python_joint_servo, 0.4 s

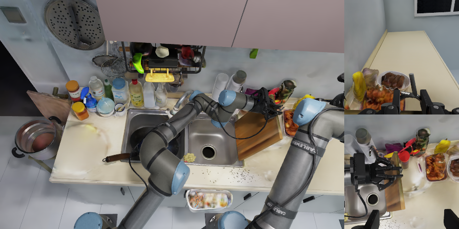R joints -115 -74 -70 -98 98 -13, 338 -568 627, 49 -8 -87, -17 -98 0, 82. L joints -132 -146 -42 -19 46 23, 501 -571 354, -1 -95 -31, -100 2 -3, 29. Camera -117 6 1314, 52 -4 -85, -1 -100 4
right.servo_j([-2.003, -1.296, -1.225, -1.712, 1.708, -0.230])
right.gripper.move(0.082)
left.servo_j([-2.299, -2.554, -0.737, -0.336, 0.795, 0.393])
left.gripper.move(0.029)

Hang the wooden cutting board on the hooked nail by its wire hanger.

right.gripper.move(0.083)
left.servo_j([-2.341, -2.387, -1.037, 0.182, 1.074, 0.047])
left.gripper.move(0.000)
